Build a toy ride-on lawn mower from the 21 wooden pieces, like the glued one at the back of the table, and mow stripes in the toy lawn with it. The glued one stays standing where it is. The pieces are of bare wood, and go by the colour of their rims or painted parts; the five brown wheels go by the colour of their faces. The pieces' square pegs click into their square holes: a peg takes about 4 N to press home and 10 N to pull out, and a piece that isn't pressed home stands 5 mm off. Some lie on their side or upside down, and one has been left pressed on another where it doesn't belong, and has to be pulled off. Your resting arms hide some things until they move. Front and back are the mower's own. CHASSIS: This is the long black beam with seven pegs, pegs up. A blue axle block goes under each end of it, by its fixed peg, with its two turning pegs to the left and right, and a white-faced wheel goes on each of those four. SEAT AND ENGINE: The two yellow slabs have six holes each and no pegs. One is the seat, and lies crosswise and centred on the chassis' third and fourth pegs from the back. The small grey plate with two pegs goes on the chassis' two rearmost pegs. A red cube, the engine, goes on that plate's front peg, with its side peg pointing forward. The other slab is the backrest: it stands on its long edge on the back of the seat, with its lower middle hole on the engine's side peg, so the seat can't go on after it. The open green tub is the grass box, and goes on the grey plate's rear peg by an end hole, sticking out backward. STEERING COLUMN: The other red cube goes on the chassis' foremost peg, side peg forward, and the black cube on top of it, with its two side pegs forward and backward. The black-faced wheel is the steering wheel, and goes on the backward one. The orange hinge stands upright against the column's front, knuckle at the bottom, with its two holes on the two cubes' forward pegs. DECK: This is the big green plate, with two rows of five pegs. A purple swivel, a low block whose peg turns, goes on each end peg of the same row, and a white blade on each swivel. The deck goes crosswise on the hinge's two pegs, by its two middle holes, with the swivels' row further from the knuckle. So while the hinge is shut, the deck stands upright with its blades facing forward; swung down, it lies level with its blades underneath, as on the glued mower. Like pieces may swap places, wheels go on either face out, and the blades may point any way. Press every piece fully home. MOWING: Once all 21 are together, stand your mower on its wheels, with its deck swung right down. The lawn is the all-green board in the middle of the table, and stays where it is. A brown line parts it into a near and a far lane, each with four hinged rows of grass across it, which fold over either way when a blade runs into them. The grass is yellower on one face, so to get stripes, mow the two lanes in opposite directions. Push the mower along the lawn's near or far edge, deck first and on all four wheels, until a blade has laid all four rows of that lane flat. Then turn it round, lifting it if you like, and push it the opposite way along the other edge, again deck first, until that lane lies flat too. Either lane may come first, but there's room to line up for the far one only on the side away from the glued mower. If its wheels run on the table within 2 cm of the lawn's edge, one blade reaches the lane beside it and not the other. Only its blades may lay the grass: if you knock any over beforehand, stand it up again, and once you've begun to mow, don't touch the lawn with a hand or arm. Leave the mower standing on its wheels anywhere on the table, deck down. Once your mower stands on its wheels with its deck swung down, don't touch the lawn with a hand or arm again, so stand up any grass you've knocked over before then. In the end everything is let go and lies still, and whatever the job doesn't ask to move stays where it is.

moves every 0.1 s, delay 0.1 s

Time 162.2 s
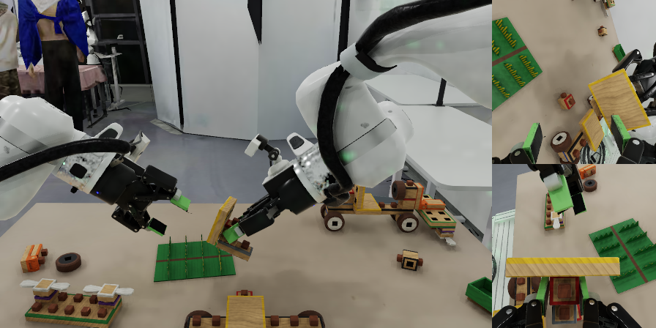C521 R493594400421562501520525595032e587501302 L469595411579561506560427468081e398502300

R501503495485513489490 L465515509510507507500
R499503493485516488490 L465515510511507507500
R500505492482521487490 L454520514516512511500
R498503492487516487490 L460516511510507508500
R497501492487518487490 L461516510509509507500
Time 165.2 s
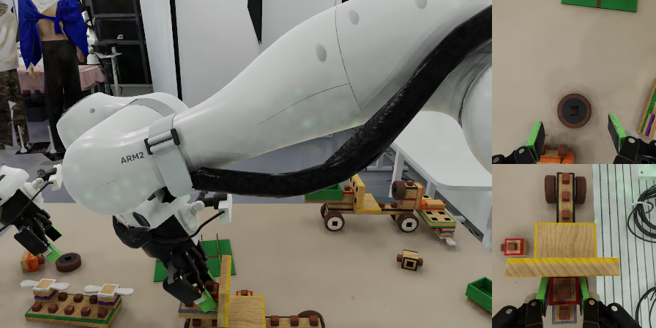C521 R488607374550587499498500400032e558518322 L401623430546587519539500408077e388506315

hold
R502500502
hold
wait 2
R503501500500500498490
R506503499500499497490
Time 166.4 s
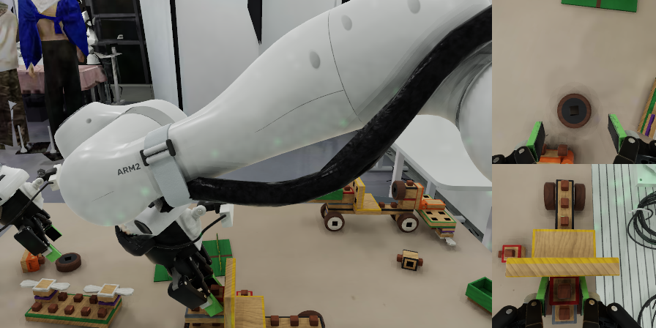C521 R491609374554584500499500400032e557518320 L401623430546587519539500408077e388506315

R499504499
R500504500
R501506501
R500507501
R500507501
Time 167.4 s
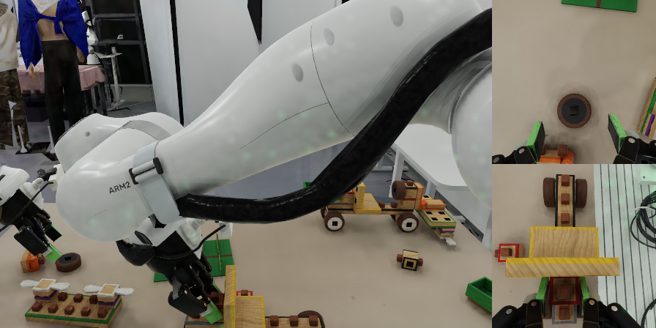C521 R491612374554584500499501400032e554518317 L401623430546587519539500408077e388506315

R500514500
R500500500
hold
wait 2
R500500500500500500522
R500500500500500500522
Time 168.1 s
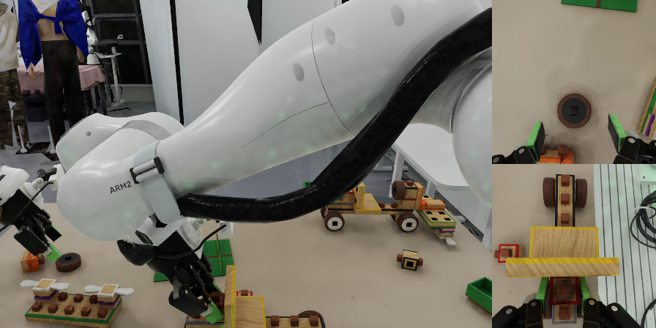C521 R491612374554584500499501400032e554518317 L401623430546587519539500408077e388506315

R497495500500500500522
R494490500500500500515
R494474500501501500506
R497463501501503501500e499496490
R517456502503506503500e517481481
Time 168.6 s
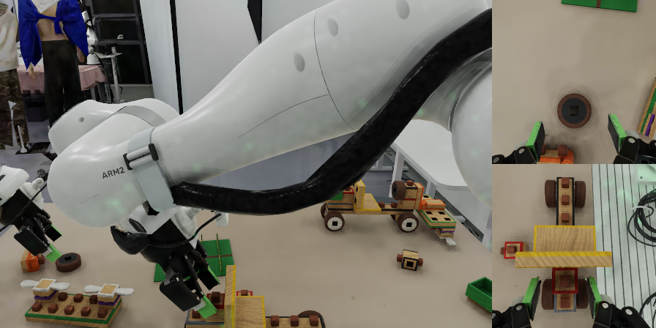C521 R489603374553585500497502400054e557516315 L401623430546587519539500408077e388506315

R535457503505507504500
R552466504506509505522
R554474504506510507522
R558491504506511507519
R561501504506512507510
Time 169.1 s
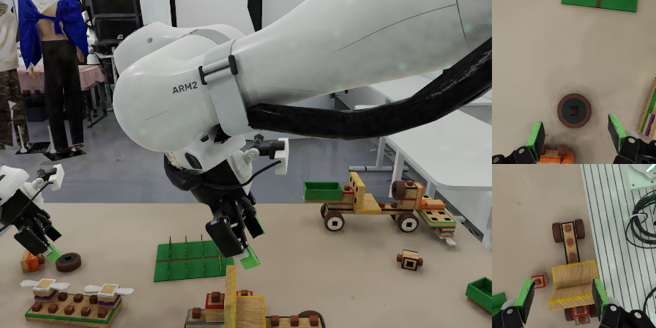C521 R510586377545589500481510402071e573505304 L401623430546587519539500408077e388506315

R563510504506512507500
R563510505506512508500
R563511504506513508500
R563512504505513508500
R561516505505512507500
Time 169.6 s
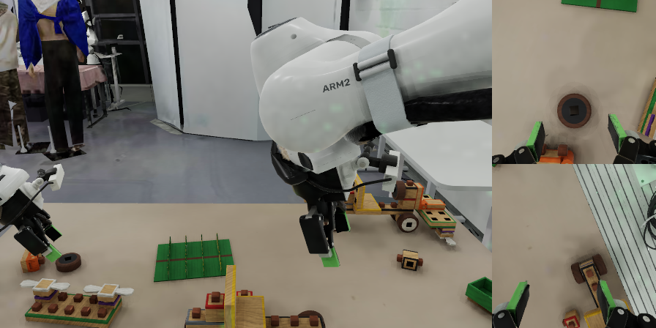C521 R543590380533594500457515411076e595499289 L401623430546587519539500408077e388506315

R560520505505512507500
R559523505504512507500
R560524505504513507500e505503475
R560523506503512506500e497502478
R559524505503512506500
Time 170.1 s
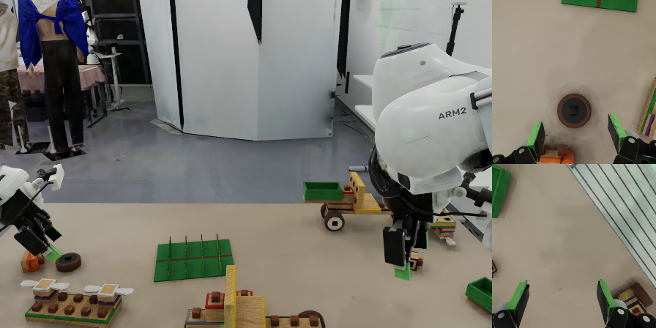C521 R575600383520598500435513426076e606500277 L401623430546587519539500408077e388506315

R557523505503512507500
R558523505503512507500
R560523505502512507500e493499505
R559523506501513507500e490497514
R555523507501512507500
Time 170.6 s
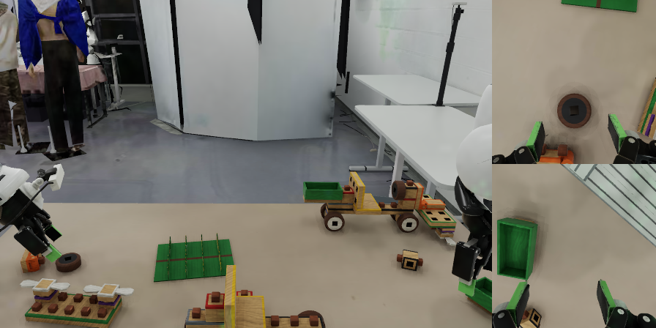C521 R606612385508600500417507444076e606500274 L401623430546587519539500408077e388506315

R551522507501511506500
R535514505500508504500
R523509503500504503500
R506502503
R502501500
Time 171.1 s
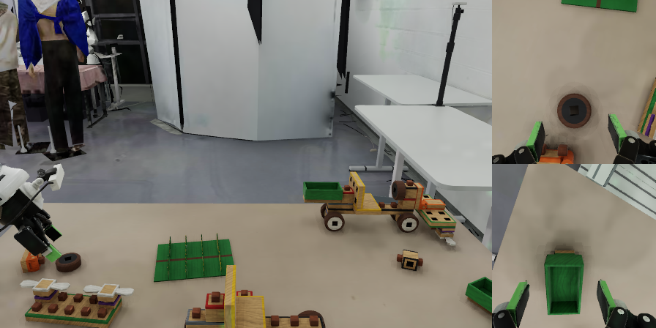C521 R626619388499600500409500458076e605499283 L401623430546587519539500408077e388506315

hold
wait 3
R499511499
R499521499
R499526500
R499522501
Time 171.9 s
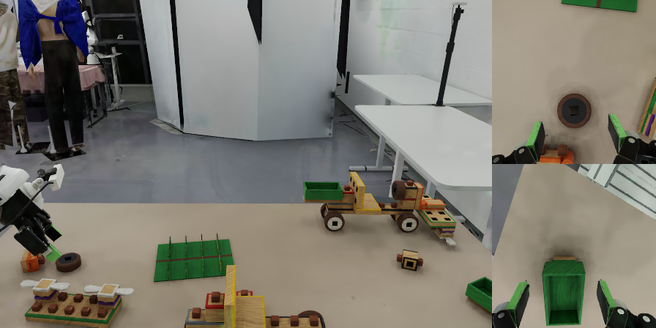C521 R625626387500600500410500457076e605499286 L401623430546587519539500408077e388506315

R500514501
R500512500
R500507501500500500460
R500503501500500500460
R501500501500500500460
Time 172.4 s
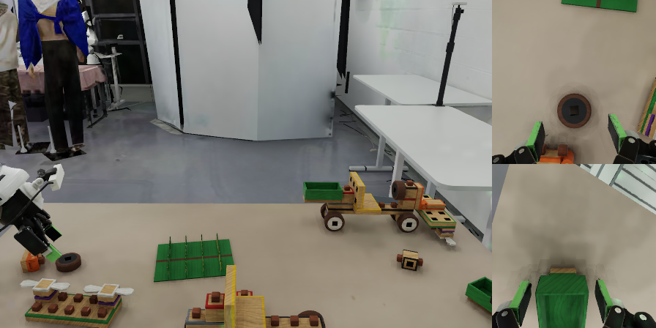C521 R625631387500600500410500457068e605499291 L401623430546587519539500408077e388506315

R501500500500500500460
R500500500499500500460
R500500500499500500460
R500500500500500500460
R500501500500500500460
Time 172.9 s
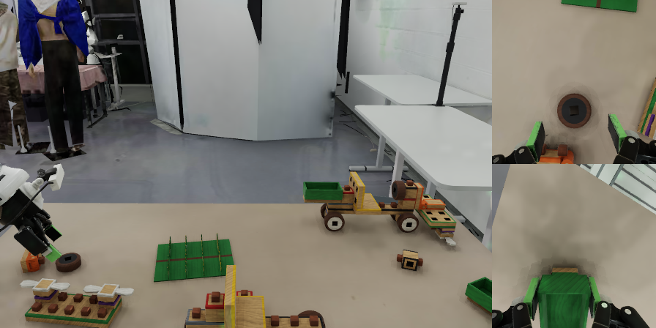C521 R625631387500600500410500457053e605499291 L401623430546587519539500408077e388506315

hold
hold
hold
R494493500500499500490
R489486499500497500490
R469475497500493500490
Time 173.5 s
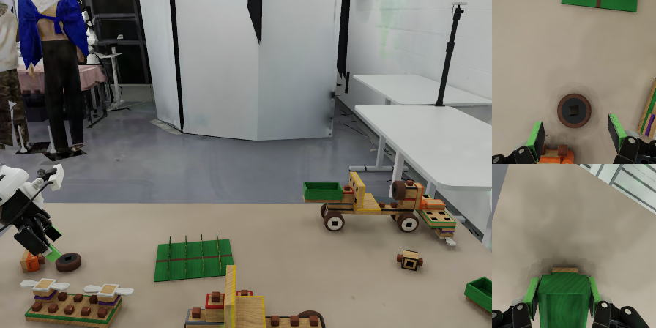C521 R623629388499600500411499455053e605499288 L401623430546587519539500408077e388506315

R456471495500490500490
R443472494500489500490
R443474494500488499490
R443474494500488499490
R441473494500488500490
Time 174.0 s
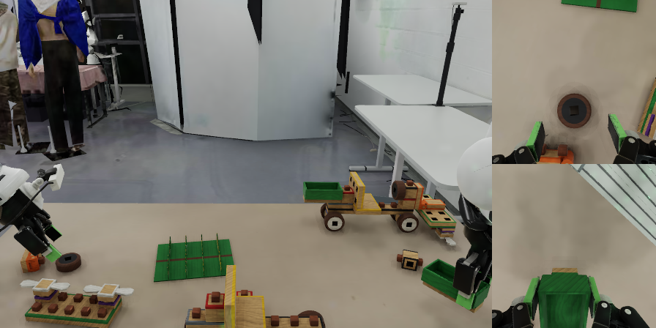C521 R595615385500600500422500437053e604500276 L401623430546587519539500408077e388506315

R442473494500488500490e492501488
R442474495500488500490e490501492
R442474495500487500490
R443473495500487500490
R442473494499487500490
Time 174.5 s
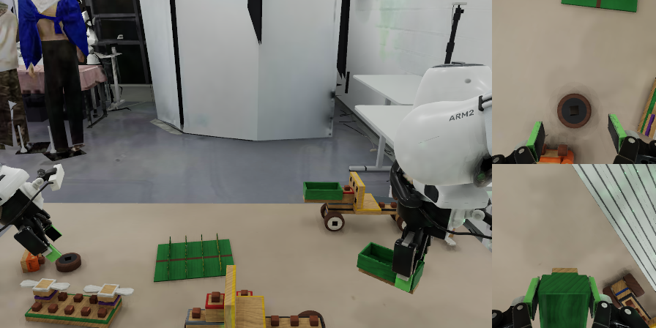C521 R567604382500600501438500422053e602500273 L401623430546587519539500408077e388506315

R442474494499488500490
R441478496500488500490
R440481496500487500490e484498514
R439486495500487500490e481498517
R439487496499487500490
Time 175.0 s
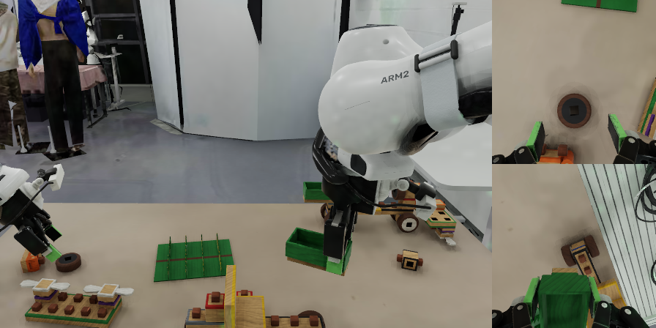C521 R536593378499600500459500409053e598499278 L401623430546587519539500408077e388506315

R439488497500486499490
R437487496500486499490
R439490496500487499490
R441493496500488499490
R447508498500489499490
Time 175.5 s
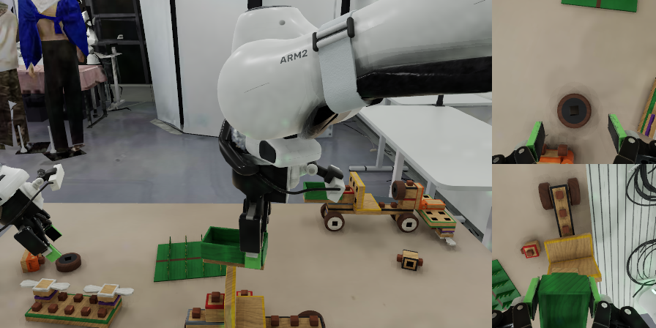C521 R503588375500600500483500401053e587500291 L401623430546587519539500408077e388506315

R451522498500489500490
R461537500500491500490
R466542500501493500490
R480531500501496500490
R489519501
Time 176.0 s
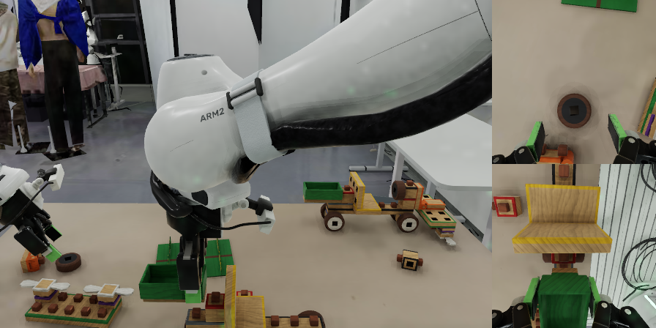C521 R480606373500600499500499400053e576504305 L401623430546587519539500408077e388506315

R499503502
hold
hold
R500498501
hold
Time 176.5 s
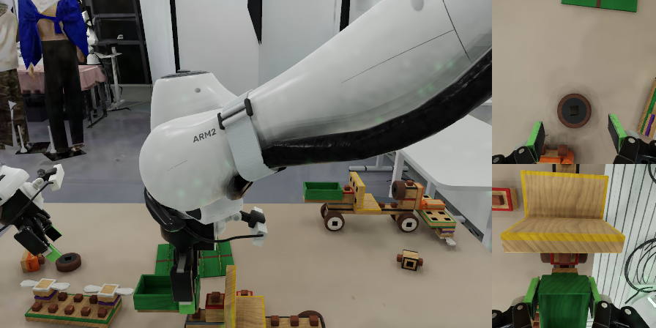C521 R480607373500600500500500400053e574505307 L401623430546587519539500408077e388506315

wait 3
R503501500
R506503500
R507504499
R505503499
R502502499
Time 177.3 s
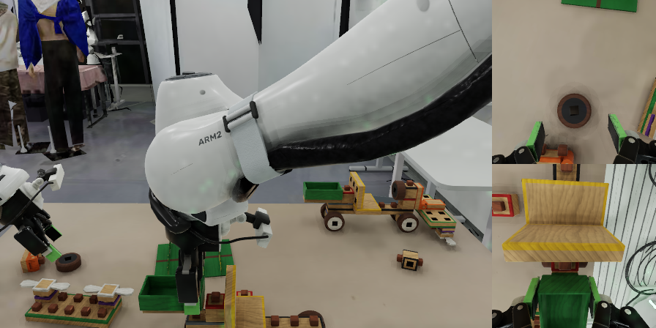C521 R482608373500600500500500400053e575504306 L401623430546587519539500408077e388506315

R501503500
R500504500
R500506500
R499506500
R499507500
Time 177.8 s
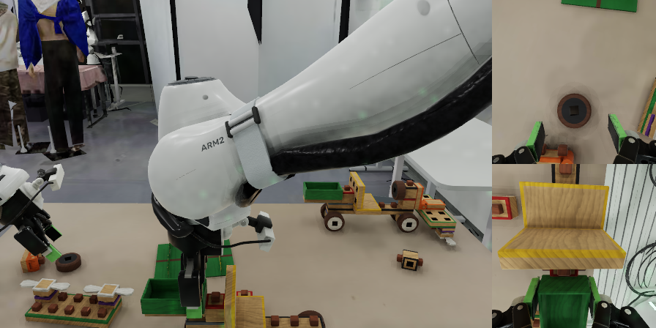C521 R482610373500600500500500400053e575504306 L401623430546587519539500408077e388506315

R500507500
R500507500
R500506500
R500508500
R500509500
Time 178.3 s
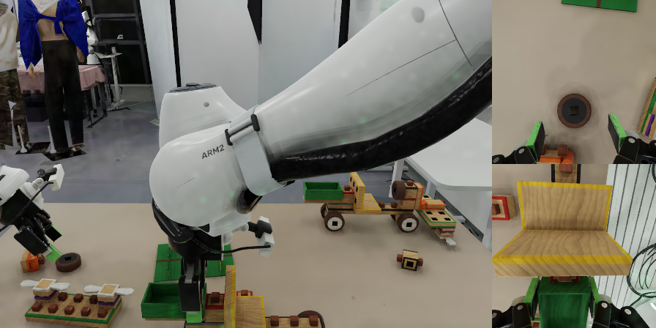C521 R482612373500600500500500400053e574505306 L401623430546587519539500408077e388506315

R500509500
R501508500
R500500500
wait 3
R500500500500500500522
R500500500500500500522
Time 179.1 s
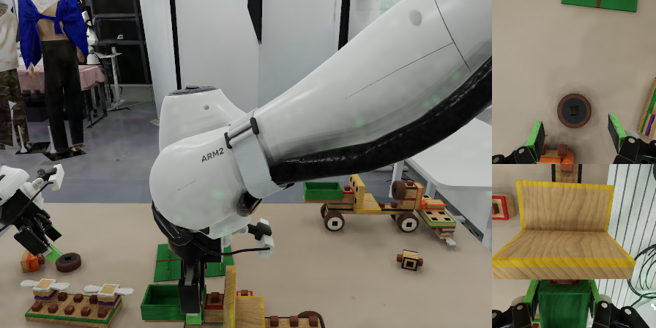C521 R482612373499600500500500400053e574505307 L401623430546587519539500408077e388506315

R500493500500500500522
R500485501500500500515
R504466509500502500506
R508453517500503500500
R523459528499505500500
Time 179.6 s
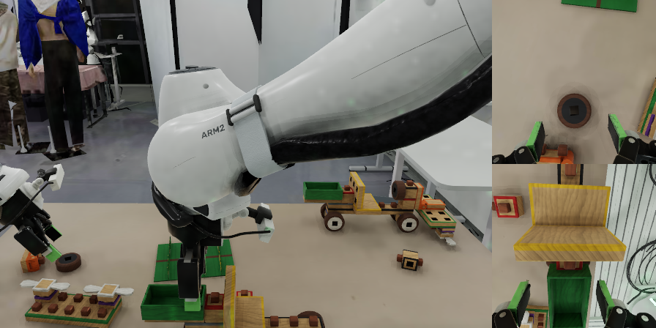C521 R483600377500600501498501400075e576504305 L401623430546587519539500408077e388506315

R533474532499505500500
R548497534499505500492
R554506530500505501492
R560511527500505501495
R559511528501505501500
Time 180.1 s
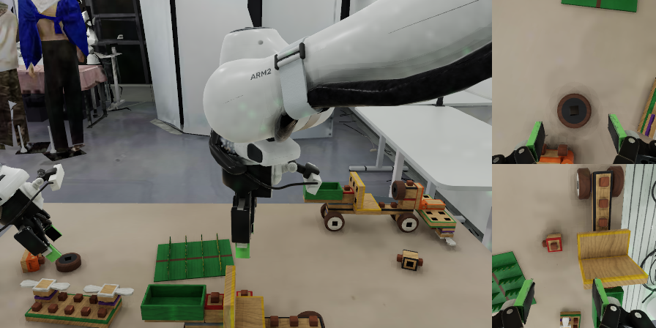C521 R505595393500600500488500401067e582502304 L401623430546587519539500408077e388506315

R558514527500505500500
R557517526500504501500
R558519525500504501500
R559519524501504501500
R558519523501504500500
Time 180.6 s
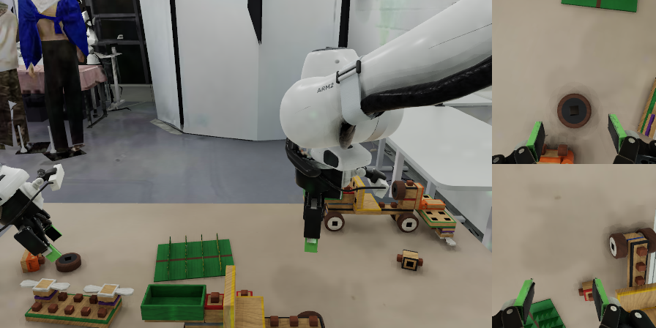C521 R540604409500600500478500402067e588502306 L401623430546587519539500408077e388506315

R558521524501504500500
R558521526500504500500
R559520526500504501500
R558519526500504501500
R558519526501504501500
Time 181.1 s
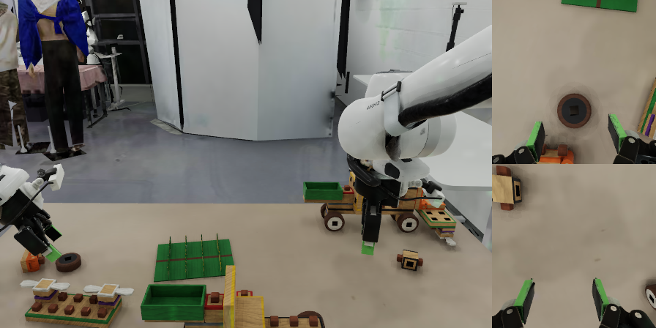C521 R571614422500600500470500405067e592504313 L401623430546587519539500408077e388506315

R556519525501503500500
R554519525500503500500
R539513519500503501500
R525509513
R508503504
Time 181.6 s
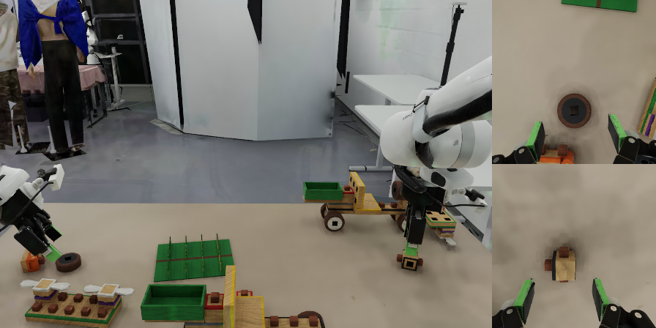C521 R594622432500600500465499406067e595507323 L401623430546587519539500408077e388506315

hold
R498500501
hold
hold
hold
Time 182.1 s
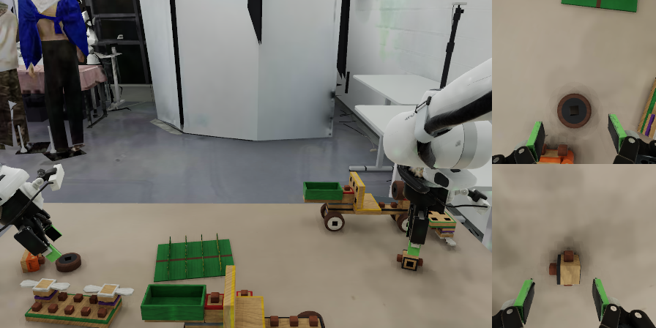C521 R595623433499600500465500406067e595508324 L401623430546587519539500408077e388506315

hold
R500511500
R500522499
R500525500
R500518501
R500505500500501500460
R500501499500501500460
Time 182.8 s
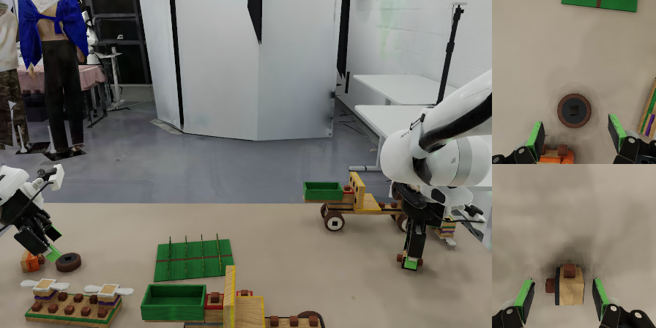C521 R595631433499600500465500406065e595510327 L401623430546587519539500408077e388506315

R500499500500500499460
R500499500500500499460
R500499499500500500460
R500500499500500500460
R500500499500500500460
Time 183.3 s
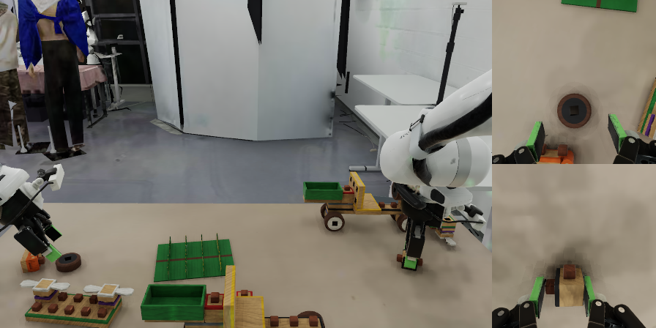C521 R595631433500600500464500407043e595510327 L401623430546587519539500408077e388506315

R500499500500500500460
hold
L504508503
L508517505
L511522507501499500500
L509519507
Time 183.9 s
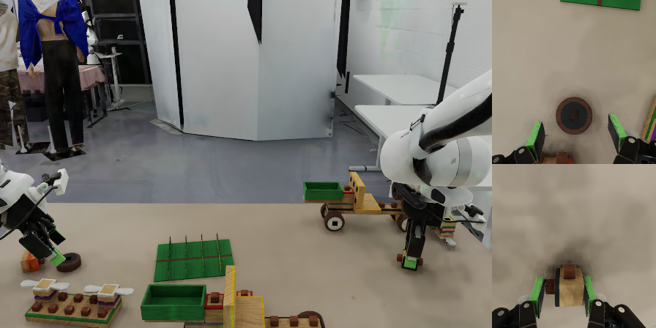C521 R595631433500600500464500407043e595510327 L403627431546587519539500408077e388507318

L507511504
L505509502
L503505502500500500460
L501503502500500500460
L500500502500500500460
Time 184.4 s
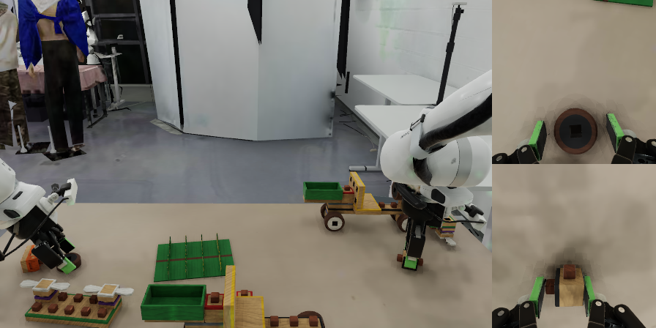C521 R596631433500600500464500407043e595510327 L406632432545587520540500408063e389509322

L500501501500500500460
L500501500500500500460
L500501500500500500460
L500501500500500500460
R493493498500499501490 L504494498498496499460
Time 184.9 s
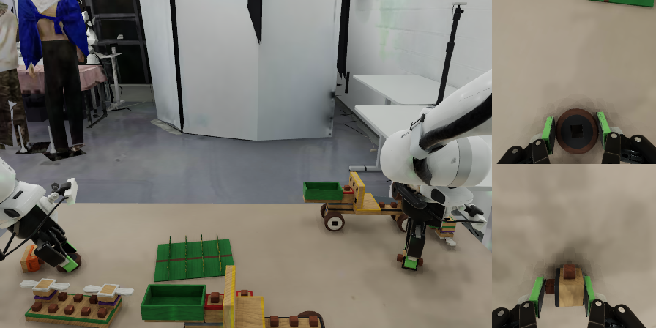C521 R596631433500600500464500407043e595509327 L406632433545587520540500408052e389508321

R487486497 L508486497496492498490
R467477491500497505490 L522474490489482496490
R452475486500495508490 L532469485482473494490
R441476482501494510490 L539469481479469494490
R441478481501494509490 L537474483479469494490
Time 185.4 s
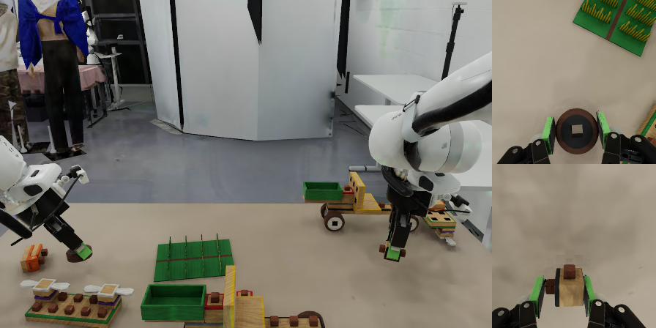C521 R577620428490600500471497404043e593506320 L418621428547587517570476433052e392505314

R465488488501496506490 L522485488487481496490
R464488489501496506490 L524483489487479497490
R455485487501495508490 L529480486481471495490
R460486489501496506490 L528480487486480497490
R462485488501497506490 L527479487486479497490
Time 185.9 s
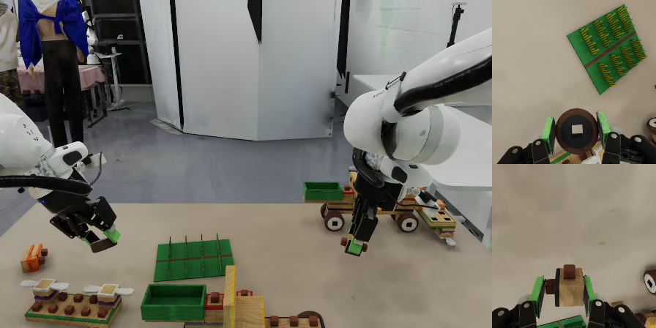C521 R556613421479598500479496402043e591504313 L432612423548587513586457473052e395503307

R457485487501496508490 L527481486481470496490
R460487488501496506490 L526482488487481498490
R461485487502496505490 L526479489487480498490
R458484488502495508490 L528480486480469496490
R436477483502494511490 L543471482477466497490
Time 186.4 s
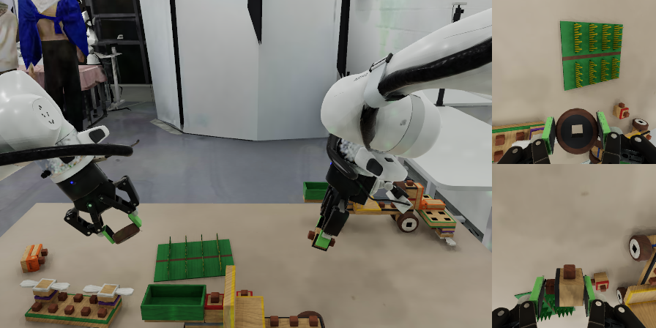C521 R536606415469595500487496401043e589502308 L445603417549587510583451526052e397502301

R436476482503495510490 L543470481478467498490
R467488492502497506490 L521484490486480499490
R466489492502497506490 L522484490486479499490
R455484488502496508490 L531479486480469498490
R446481486503495508490 L545469481477466498490
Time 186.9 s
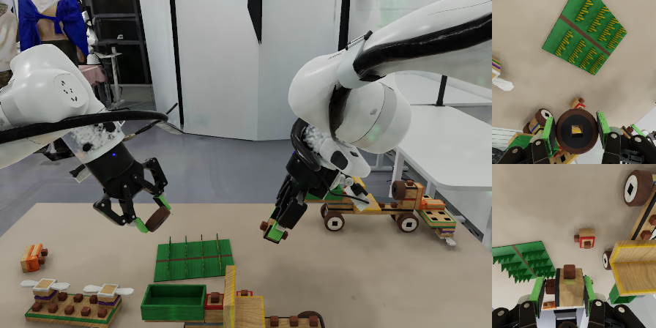C521 R508595407454589499497498400043e587501305 L465591409549587505547469583052e399501298

R461486490503497505490 L542470481477466499490
R486495498501499503490 L536481486480471500490
R494498500 L538487488483476500490
L531497493490486500490
L520502498496494501490
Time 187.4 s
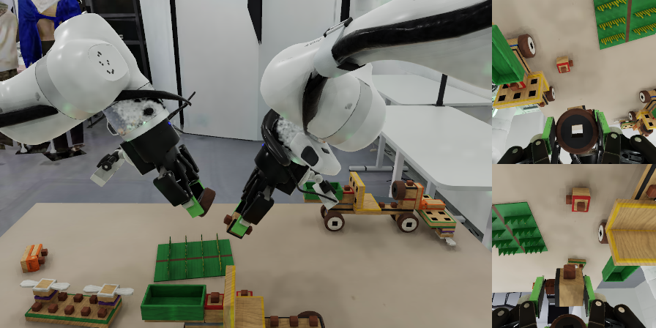C521 R498591404450587500500500400043e585501304 L485582402550586500503498600052e401501297

L506503502
L502500500
L499499500
L498500499
hold
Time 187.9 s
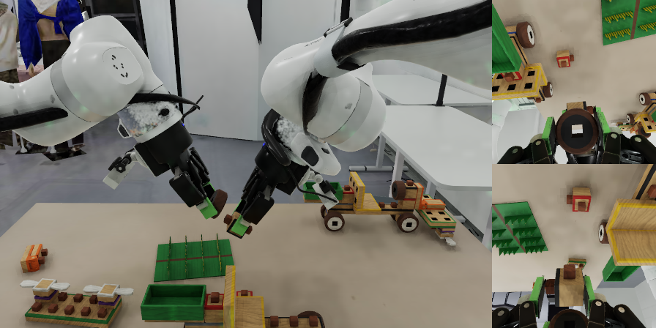C521 R497591404450587500500500400043e585501304 L488582402550587500500500600052e402502299

hold
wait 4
L499510501
L499520502500500499490
L500517503
L502505502
